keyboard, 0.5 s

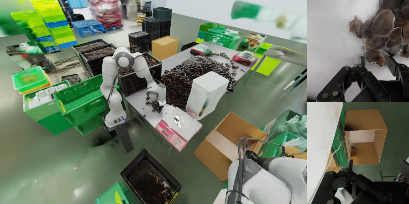R 491 595 138, 37 88 31, -60 -2 80, 87. L 70 977 765, 0 100 0, 57 0 82, 49. Camera 994, 0 74 67, 100 0 0

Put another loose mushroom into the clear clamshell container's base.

L> s1 x1
